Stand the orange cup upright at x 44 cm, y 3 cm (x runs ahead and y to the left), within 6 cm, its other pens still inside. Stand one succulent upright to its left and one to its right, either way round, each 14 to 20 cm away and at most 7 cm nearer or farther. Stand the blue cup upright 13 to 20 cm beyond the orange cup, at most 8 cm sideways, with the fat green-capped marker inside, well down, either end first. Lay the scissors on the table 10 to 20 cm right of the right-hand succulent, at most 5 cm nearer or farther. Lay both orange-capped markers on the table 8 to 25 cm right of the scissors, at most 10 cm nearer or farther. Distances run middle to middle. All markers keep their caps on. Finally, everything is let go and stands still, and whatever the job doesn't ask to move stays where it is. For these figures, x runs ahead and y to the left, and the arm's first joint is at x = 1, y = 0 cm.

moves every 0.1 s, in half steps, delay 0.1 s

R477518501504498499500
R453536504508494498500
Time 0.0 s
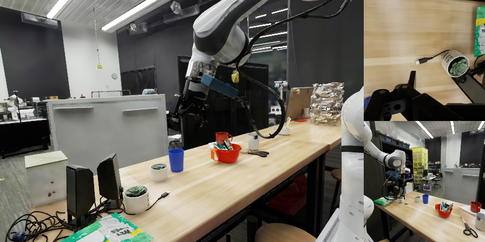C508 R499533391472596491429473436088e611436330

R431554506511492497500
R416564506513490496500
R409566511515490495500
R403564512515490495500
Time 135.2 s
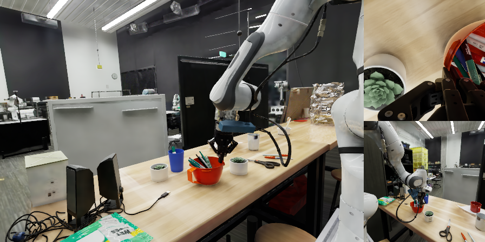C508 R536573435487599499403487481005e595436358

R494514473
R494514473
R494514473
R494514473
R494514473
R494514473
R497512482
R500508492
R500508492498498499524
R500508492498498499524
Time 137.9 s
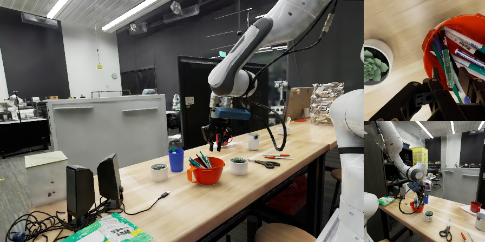C508 R528558435485599497407485466040e601436356

R412500508505450488507
R418508512503458489505
R417512515503458489507
R415512517503458489508
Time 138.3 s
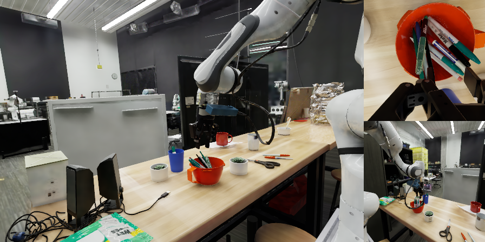C508 R514556435488599497417488445049e593436358

R419510516501460489506
R413508518501460489508
R411508516501458489508
R415508517502460491506
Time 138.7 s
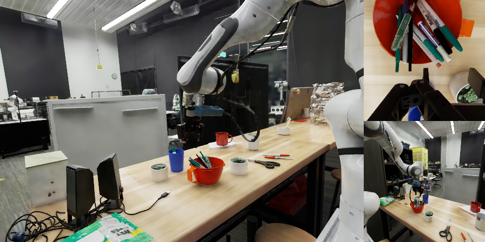C508 R503556436490599497427491432060e582438359

R411510516502460491507
R409512517502458491507
R415512517502460491505
R412512518502460491508
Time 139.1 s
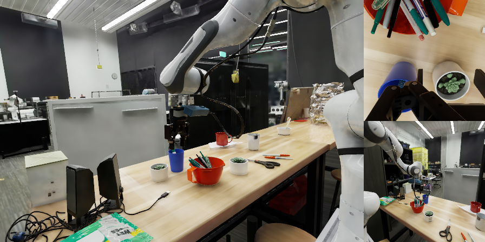C508 R488556437493600497444494417070e569442360

R410512519502458491508
R415512517502462491507
R414516520502456491509
R414522520502452491509
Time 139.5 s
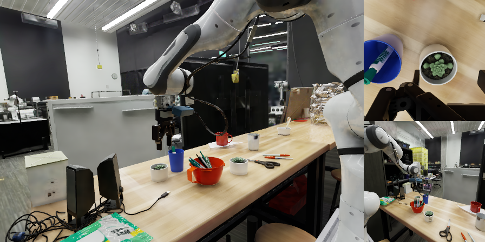C508 R476556438495600499459497409079e560447361

R419542522502448491508
R430558523500452492500
R446564522500460492500
R468566520498470494500
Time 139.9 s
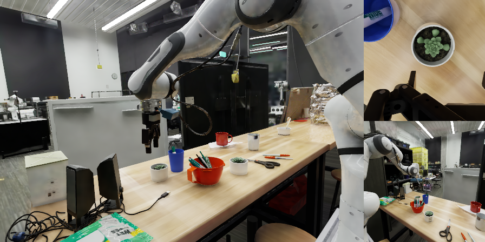C508 R464560438497600500482500402087e551453363

R486560517496478495500
R496550516497484497500
R498540515498488499500
R498534513498490501500
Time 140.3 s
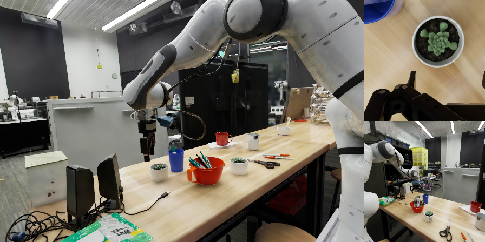C508 R461569439501600500494500400087e545459365

R496530514499492502500
R496530514499492502500
R498530513499492502500
R497530511501492502500
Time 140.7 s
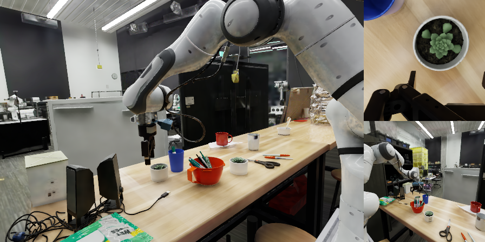C508 R461572439501600500497500400087e544460366

R497526511
R499522511
R499516511
R501512510
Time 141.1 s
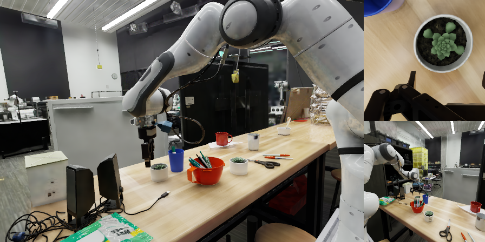C508 R461574439501600500499500400087e543461366

R501512510
R501510510
R501510510
R502508508
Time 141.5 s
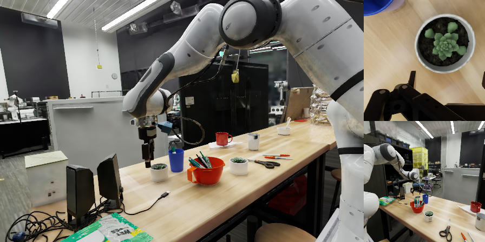C508 R461575440500600500500500400087e543461367

R499504504
hold
R498498499
hold
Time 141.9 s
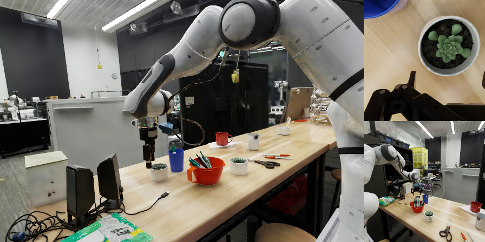C508 R461575440500600500500500400087e543462368

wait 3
R502522501
R505540503
R505540503
R517540501
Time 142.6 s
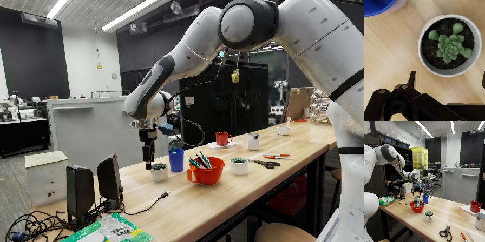C508 R461578441500600500500500400087e543462368

R525532499
R526522496
R530512495
R531506491
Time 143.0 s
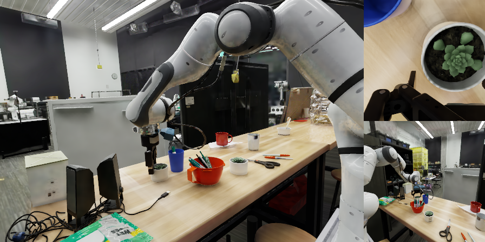C508 R463583442501600501501501400087e542464369

R530502489
R531498486
R527494486
R529490485
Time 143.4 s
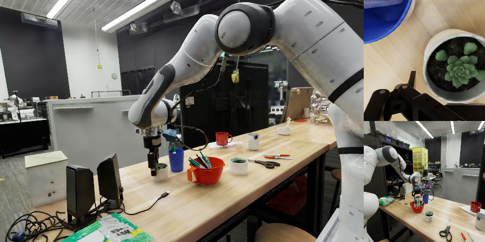C508 R465585442502600502501501400087e542464369

R531488484
R533488486
R529488485
R525488484
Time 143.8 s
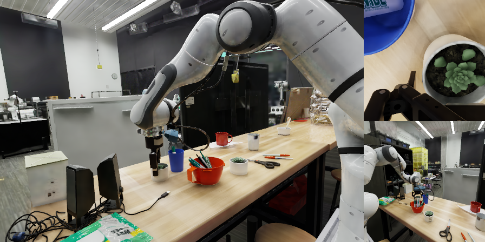C508 R467585442501600501501501400087e543463369

R521488485
R518488484
R516488485
R517488487
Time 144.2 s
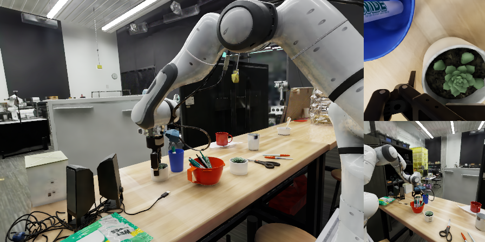C508 R468585442501600501501501400087e544462369

R515490487
R511492488
R506496492
R501500496
